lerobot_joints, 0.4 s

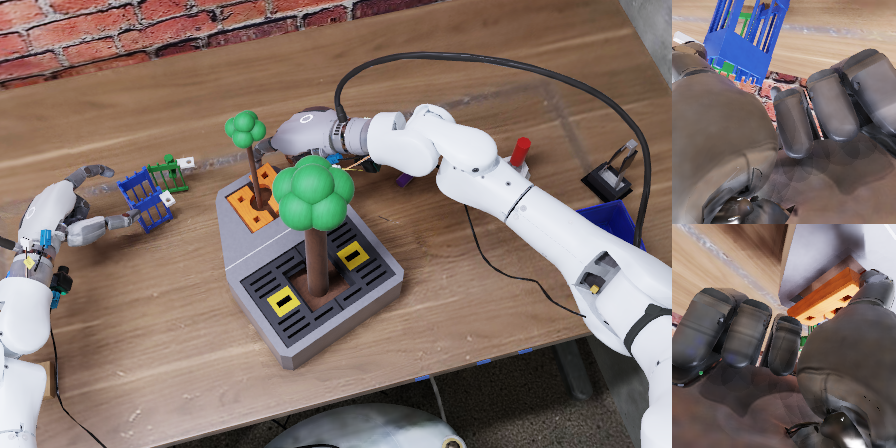R joints -15 -31 -46 -78 -30 13 31, 627 -5 100, -7 26 -96, -95 -31 -1, 74, tips -68 -124 232, -68 -216 232, -26 -148 133, -5 -150 127, 11 -158 120. L joints 37 37 19 -64 12 -20 -7, 676 252 98, 22 -64 -74, 95 32 0, 75, tips -84 126 218, -84 215 217, -34 149 119, -15 153 120, 4 157 115. Camera 37 86 1112, 44 -13 -89, -29 -96 0
{"right_j1.pos": -15.1, "right_j2.pos": -30.5, "right_j3.pos": -46.3, "right_j4.pos": -77.6, "right_j5.pos": -30.5, "right_j6.pos": 12.5, "right_j7.pos": 31.0, "right_grip.pos": 79, "right_thumb_x.pos": -68.3, "right_thumb_y.pos": -124.2, "right_thumb_z.pos": 231.9, "right_index_x.pos": -68.2, "right_index_y.pos": -216.4, "right_index_z.pos": 231.7, "right_middle_x.pos": -26.5, "right_middle_y.pos": -147.9, "right_middle_z.pos": 132.9, "right_ring_x.pos": -5.1, "right_ring_y.pos": -149.9, "right_ring_z.pos": 127.2, "right_little_x.pos": 11.4, "right_little_y.pos": -158.2, "right_little_z.pos": 120.5, "left_j1.pos": 36.6, "left_j2.pos": 37.5, "left_j3.pos": 18.9, "left_j4.pos": -63.6, "left_j5.pos": 12.1, "left_j6.pos": -20.0, "left_j7.pos": -7.4, "left_grip.pos": 79, "left_thumb_x.pos": -83.9, "left_thumb_y.pos": 126.4, "left_thumb_z.pos": 217.9, "left_index_x.pos": -84.3, "left_index_y.pos": 215.4, "left_index_z.pos": 217.0, "left_middle_x.pos": -33.6, "left_middle_y.pos": 148.7, "left_middle_z.pos": 119.5, "left_ring_x.pos": -14.5, "left_ring_y.pos": 153.3, "left_ring_z.pos": 119.7, "left_little_x.pos": 3.9, "left_little_y.pos": 157.2, "left_little_z.pos": 114.5}

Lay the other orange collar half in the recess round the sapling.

{"right_j1.pos": -15.6, "right_j2.pos": -30.0, "right_j3.pos": -46.8, "right_j4.pos": -76.8, "right_j5.pos": -31.1, "right_j6.pos": 12.0, "right_j7.pos": 29.8, "right_grip.pos": 34, "right_thumb_x.pos": -68.5, "right_thumb_y.pos": -123.7, "right_thumb_z.pos": 231.9, "right_index_x.pos": -67.9, "right_index_y.pos": -215.8, "right_index_z.pos": 231.9, "right_middle_x.pos": -26.4, "right_middle_y.pos": -147.9, "right_middle_z.pos": 132.9, "right_ring_x.pos": -5.1, "right_ring_y.pos": -149.9, "right_ring_z.pos": 127.2, "right_little_x.pos": 11.4, "right_little_y.pos": -158.2, "right_little_z.pos": 120.5, "left_j1.pos": 36.5, "left_j2.pos": 37.4, "left_j3.pos": 19.0, "left_j4.pos": -63.6, "left_j5.pos": 12.1, "left_j6.pos": -19.9, "left_j7.pos": -7.5, "left_grip.pos": 80, "left_thumb_x.pos": -83.9, "left_thumb_y.pos": 126.4, "left_thumb_z.pos": 217.9, "left_index_x.pos": -84.3, "left_index_y.pos": 215.4, "left_index_z.pos": 217.0, "left_middle_x.pos": -33.6, "left_middle_y.pos": 148.7, "left_middle_z.pos": 119.4, "left_ring_x.pos": -14.5, "left_ring_y.pos": 153.3, "left_ring_z.pos": 119.7, "left_little_x.pos": 3.9, "left_little_y.pos": 157.2, "left_little_z.pos": 114.5}
